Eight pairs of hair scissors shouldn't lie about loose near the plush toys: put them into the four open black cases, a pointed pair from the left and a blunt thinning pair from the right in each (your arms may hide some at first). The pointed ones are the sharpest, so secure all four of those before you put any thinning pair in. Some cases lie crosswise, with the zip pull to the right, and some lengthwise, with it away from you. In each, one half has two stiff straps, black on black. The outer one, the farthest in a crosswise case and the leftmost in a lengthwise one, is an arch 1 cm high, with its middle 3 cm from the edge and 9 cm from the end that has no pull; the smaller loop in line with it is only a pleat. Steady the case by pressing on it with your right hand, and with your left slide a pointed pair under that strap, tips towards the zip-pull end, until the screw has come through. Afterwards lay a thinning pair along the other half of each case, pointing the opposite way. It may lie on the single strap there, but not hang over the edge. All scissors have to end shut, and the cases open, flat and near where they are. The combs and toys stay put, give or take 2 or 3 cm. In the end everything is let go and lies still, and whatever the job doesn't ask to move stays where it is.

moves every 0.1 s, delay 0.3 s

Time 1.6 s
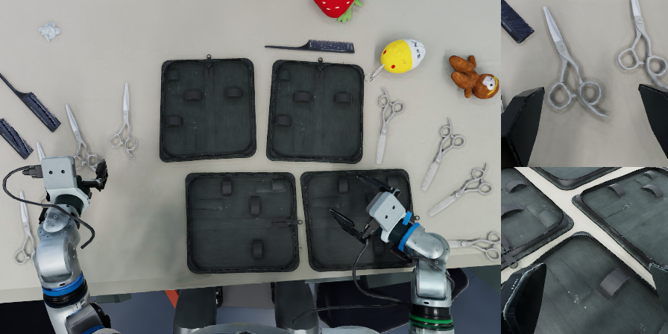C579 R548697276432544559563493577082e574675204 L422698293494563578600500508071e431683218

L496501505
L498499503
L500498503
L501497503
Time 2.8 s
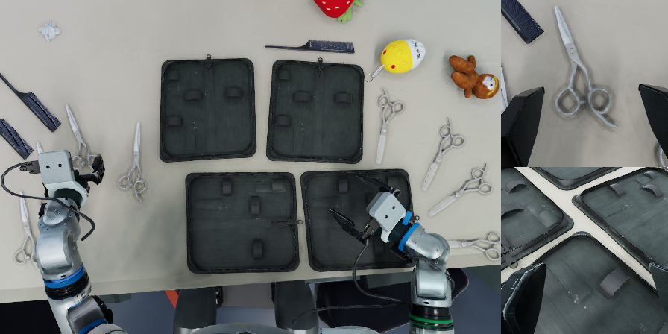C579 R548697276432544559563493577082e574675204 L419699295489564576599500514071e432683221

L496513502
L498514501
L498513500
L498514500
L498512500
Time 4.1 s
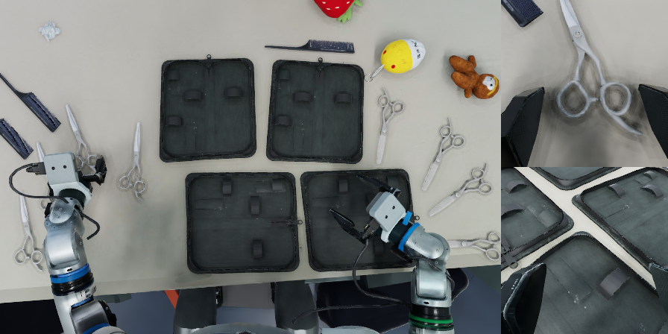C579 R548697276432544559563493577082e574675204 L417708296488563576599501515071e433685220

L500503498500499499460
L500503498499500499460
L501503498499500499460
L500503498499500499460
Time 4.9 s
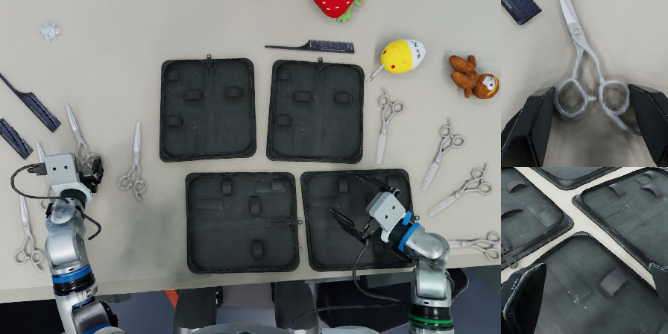C579 R548697276432544559563493577082e574675204 L417709296488563577599500515056e434685219

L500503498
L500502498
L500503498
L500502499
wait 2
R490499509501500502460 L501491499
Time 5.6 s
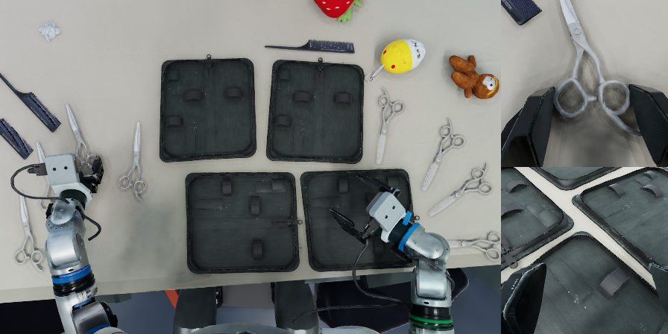C579 R548697276432544559563493577082e574675204 L417709296488562577599501514056e434685219

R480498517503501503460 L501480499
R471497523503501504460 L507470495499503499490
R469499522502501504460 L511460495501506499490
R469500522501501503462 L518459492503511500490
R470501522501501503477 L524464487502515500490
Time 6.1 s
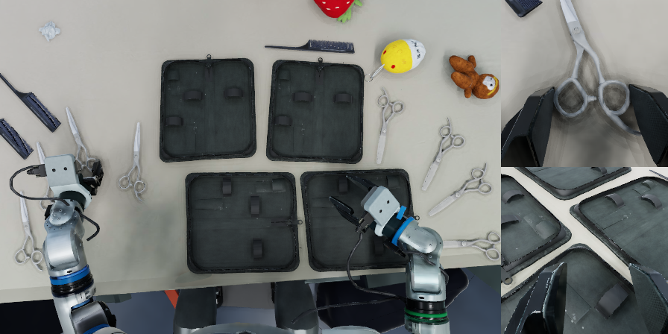C579 R544696280432540561564492577045e573677207 L418708294489567574599501515056e433684219

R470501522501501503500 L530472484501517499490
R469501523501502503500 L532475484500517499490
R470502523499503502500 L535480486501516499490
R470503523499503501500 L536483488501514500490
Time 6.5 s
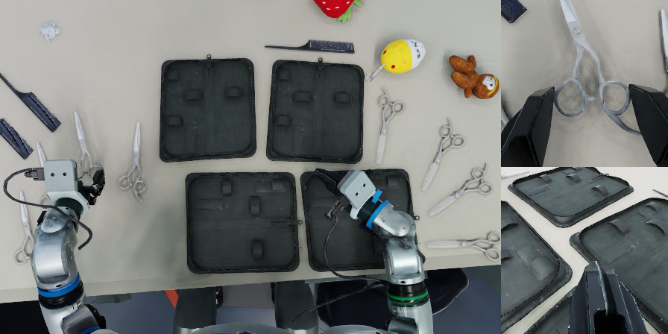C579 R533694288430535563565493576000e570682215 L423700288498570571600500503056e430681218

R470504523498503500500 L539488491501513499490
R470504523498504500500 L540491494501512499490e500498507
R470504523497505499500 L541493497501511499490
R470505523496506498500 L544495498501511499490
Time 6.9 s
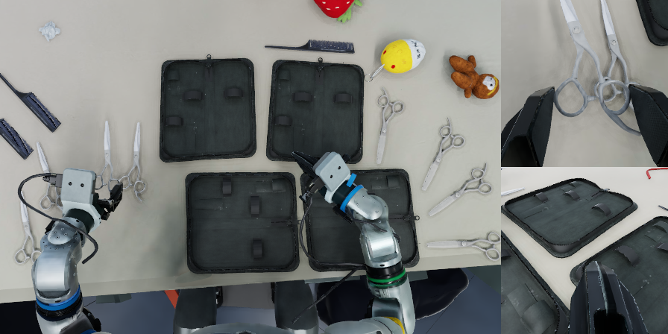C579 R523694296431532566568495573000e564685223 L435696282511573567599498486056e428680217

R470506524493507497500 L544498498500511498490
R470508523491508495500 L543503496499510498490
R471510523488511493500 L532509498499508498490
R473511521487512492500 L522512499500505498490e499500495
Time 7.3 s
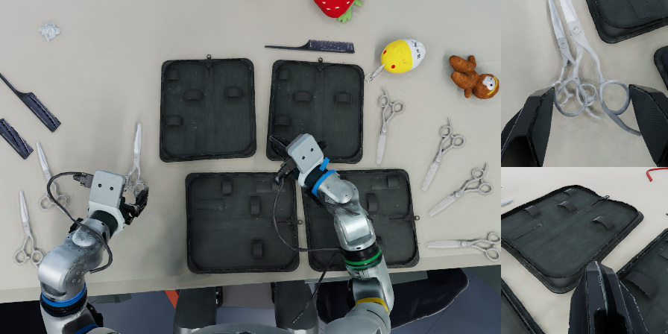C579 R512694305436533569573498569000e556687233 L448696281519574564597498474056e429680220

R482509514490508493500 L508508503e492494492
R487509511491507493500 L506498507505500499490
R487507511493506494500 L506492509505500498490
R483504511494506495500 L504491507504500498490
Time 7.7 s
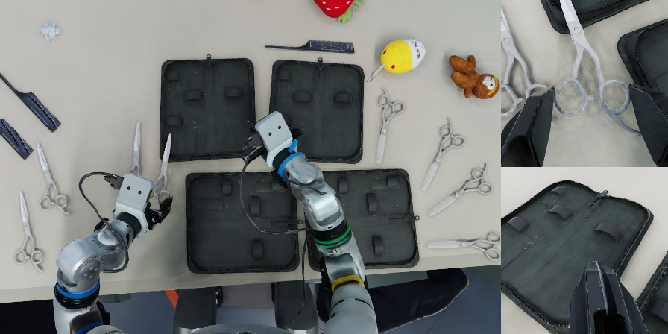C579 R502696312446544571580501560000e545687242 L458701278525577558594495466056e431682221

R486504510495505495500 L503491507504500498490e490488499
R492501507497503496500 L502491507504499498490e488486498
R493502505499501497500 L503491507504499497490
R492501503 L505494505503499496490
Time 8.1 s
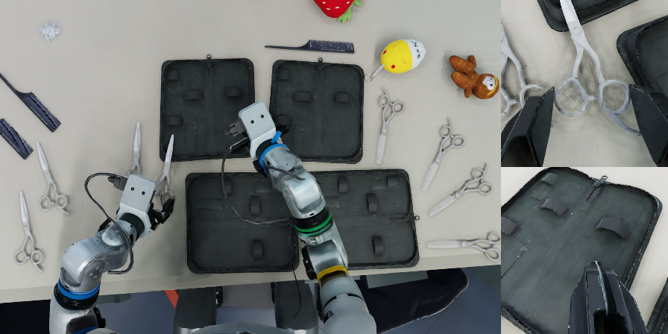C579 R498700315456556570585502552000e537684247 L458702279525577559594496465056e429680219

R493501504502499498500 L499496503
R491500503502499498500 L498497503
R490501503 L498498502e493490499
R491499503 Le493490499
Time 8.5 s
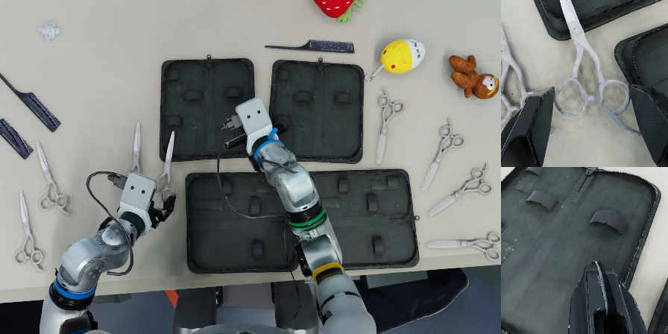C579 R498702317460560570588502548000e534683249 L459701280526575561594495466056e427678219

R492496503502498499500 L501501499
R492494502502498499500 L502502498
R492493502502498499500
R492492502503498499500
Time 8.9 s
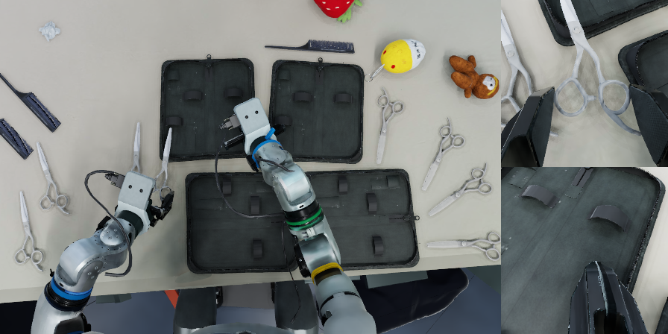C579 R497705317462561570588501547000e534683249 L459700281525574562594496466056e425675219

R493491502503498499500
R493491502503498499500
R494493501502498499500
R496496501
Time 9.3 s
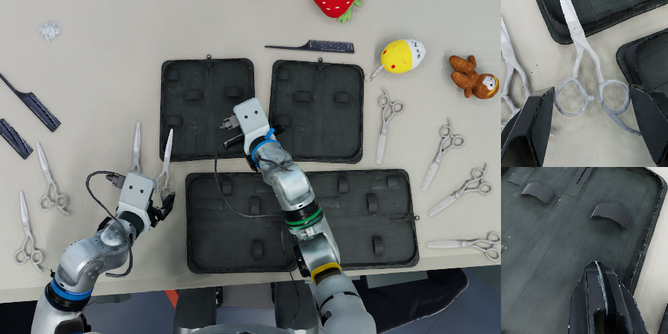C579 R497706317462561569588502547000e533683249 L459700280526574562594496466056e425676218

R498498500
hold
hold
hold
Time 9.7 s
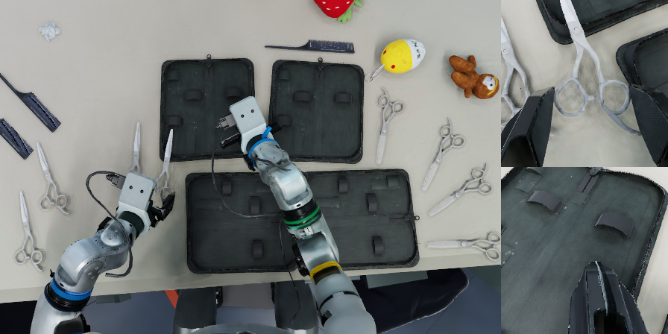C579 R496704318461560570587500549000e533682249 L459700280526574562594496466056e425675218

R500506498 L501502501
R500512497 L501504502499500500490
R501515497 L500506504
R501515498 L499507506499499501490
R501513498 L501505510
R502513498 L503504514500498501490
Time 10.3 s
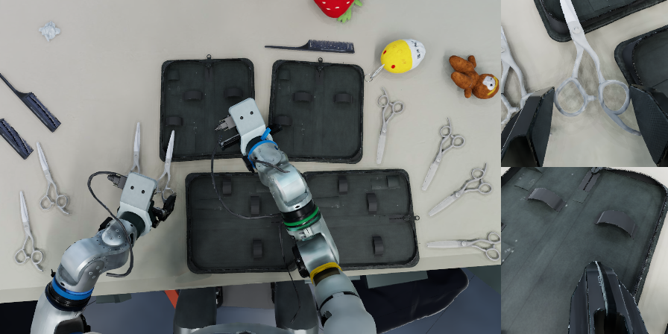C579 R495705317461560571587499549000e533683248 L459701280526575561594495466056e425675219

R502510497 L504503517500497501490
R502507498 L504504518500496501490
R502505498 L503505519501495501490
R502505498 L503507519503495501490
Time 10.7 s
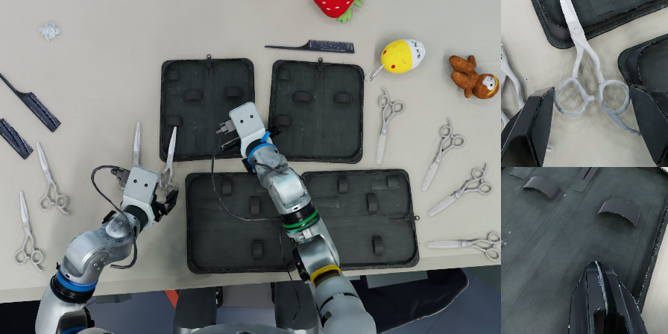C579 R495708317461559571587499549000e533684247 L460703283526575561594495467056e427676221

R502505498 L503507519505495501490
R502505498 L503508520507494502490
R502505498 L504506519507494502490
R501505498 L504505519507495502490
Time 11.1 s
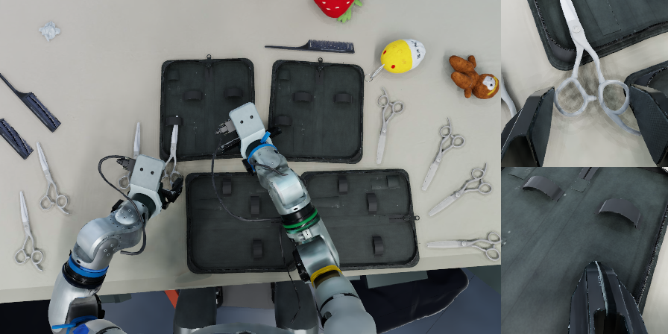C579 R495709317461559571587499549000e533684247 L462705289523574563596495471056e430679226

R501505498 L502503518506495502490
R501505498 L501502517505495502490
R501504498 L501502516502495502490
R501504498 L500502517501495503490
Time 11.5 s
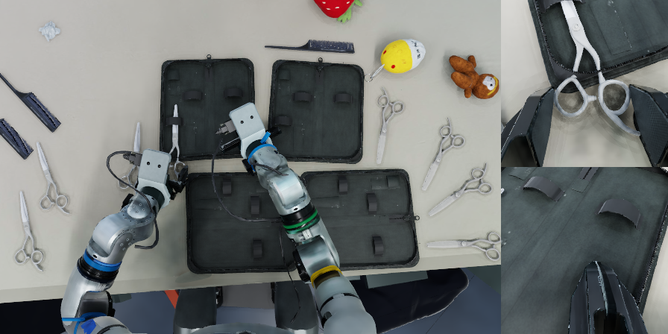C579 R495709317461559571587499549000e533684247 L463707294519571568597497476056e433682227

R501504498 L500501517500496503490
R501504498 L500501517500496503490
R500504498 L499502511500496502490
R500503498 L499501510500497502490
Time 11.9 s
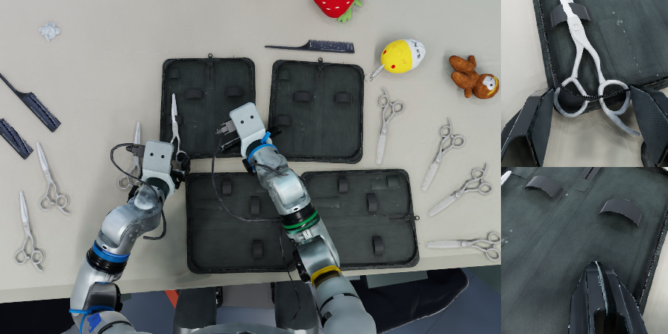C579 R495709317461558571587499548000e533684247 L464708300514568572598499482056e437683231

R501503498 L499501510500497502490
R501503499 L500501511500497502490
R501503499 L500501508
R500503498 L500501507500498502490
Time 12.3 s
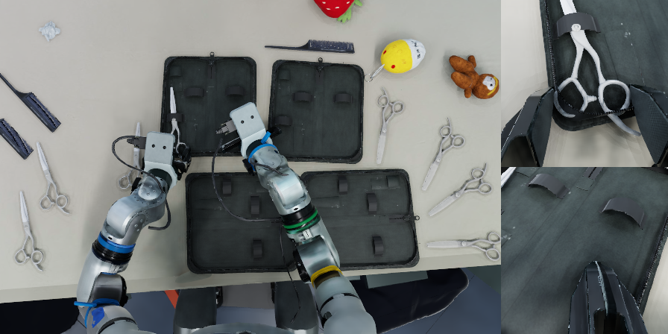C579 R496709317461558571587499548000e533684247 L464708304510568572599500486056e439682234

R500503498 L500501507500498503490
R501503499 L501501508499498503490
R501503498 L501501507
R501503498 L501500505
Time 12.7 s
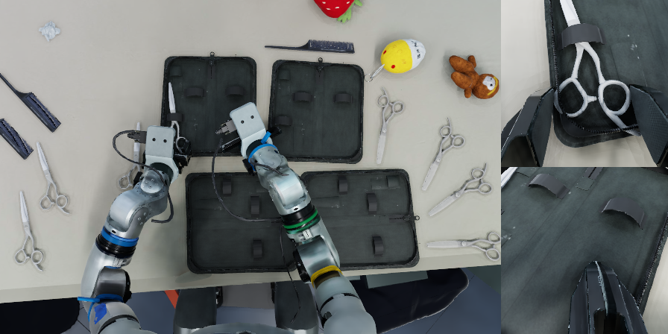C579 R496709317461558571587499548000e533684247 L463708307507568573599501489056e441682236

R500502498 L501500502
R500503498
R501503498
R501503499
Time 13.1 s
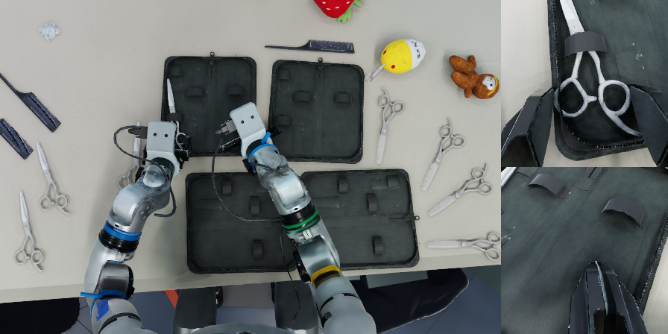C579 R496709317461558572587499548000e533684247 L463708309505569572600502491056e442681238

R501503499
R500503498
R500503498
R501503498
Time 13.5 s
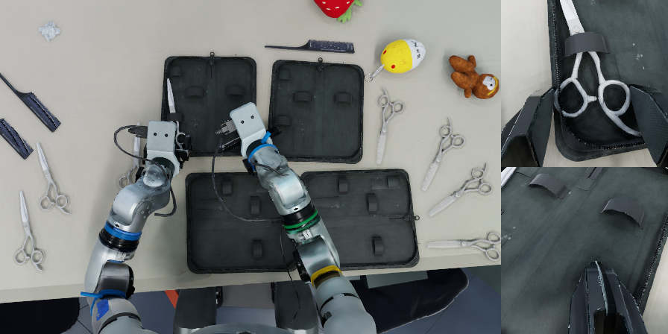C579 R496709317461558572587499548000e533684247 L463708309505569572600502491056e442681238

R501503499
R501503499 L501499503
R500503498 L500499506
R500503498 L500499506
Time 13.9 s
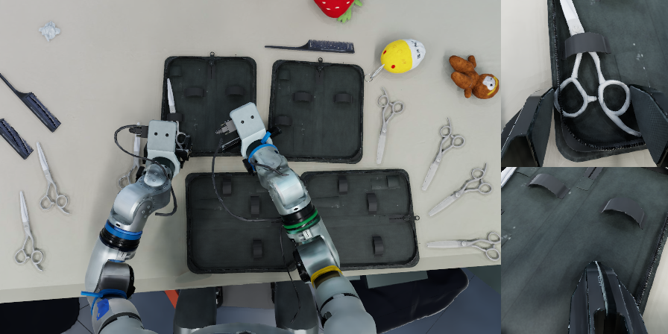C579 R496709317461558571587499548000e533684247 L463708309505569572600503491056e442681238

R501503499 L499499504
R501503499 L499499502
R501503499 L499499501
R500503498 L499499501
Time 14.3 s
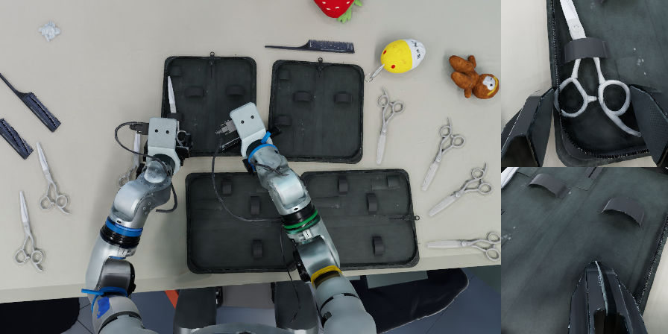C579 R496709317461558571587499548000e533684247 L463708311505569572599503490056e442681240

R500503498 L499498501
R501503499
R501503499
R501503499
R501503498
R500503498 L500499501501499500516
R500502498 L500499501501500499516
R501503499 L500499501501500499514
R501503499
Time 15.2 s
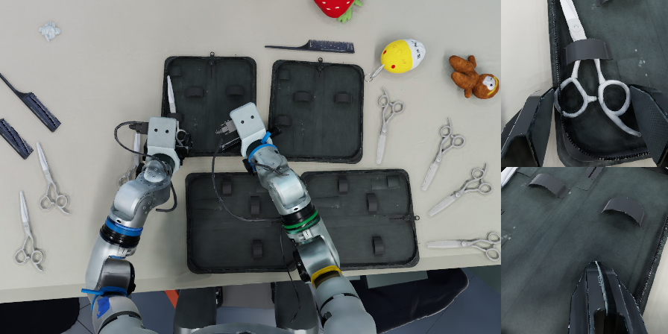C579 R496709317461558571587499548000e533684247 L463708311505569572600503491056e442681240

R501503499
R501503498
R500503498
R501493499 L501490499
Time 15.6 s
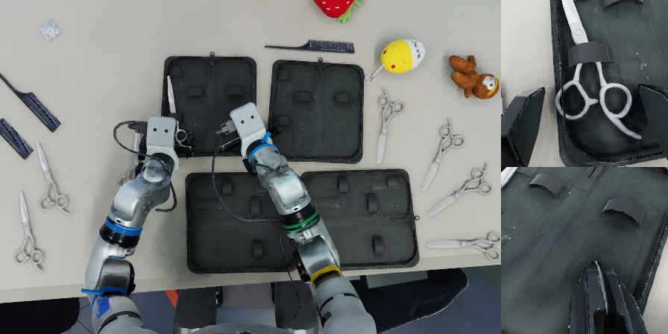C579 R496709317461558571587499548000e533684247 L463707311504569573600503491070e442680240

R501483499 L500479499
R509473501501501500500 L497472494505502499500
R514464506504501502500 L493469490510503498500
R521464513508501504500 L487477484515505497500
R529472516509502504500 L486484480517507495500
R532478516509502504500 L483488477513508496500
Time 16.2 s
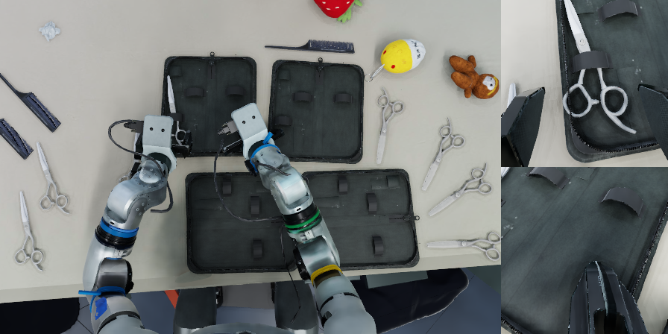C579 R497708315462563568587500549000e533684247 L462703311504568573600503491070e442680240

R532479516509501505500 L481485477509508497500
R533480515509501505500 L479487476501507499500
R534481515509502505500 L478491474495507499500
R535483512508502504500 L479495473492507499500
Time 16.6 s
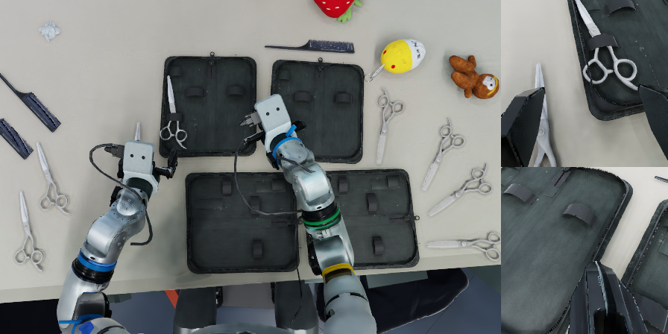C579 R508702319463559572589499546000e541683249 L455700301512556582599503484070e431680225

R536483511507502503500 L477500471491507500500
R537485508505502502500 L480503476495505499500
R537486505503502501500 L483505481499504499500
R537488500500502500500 L490501492
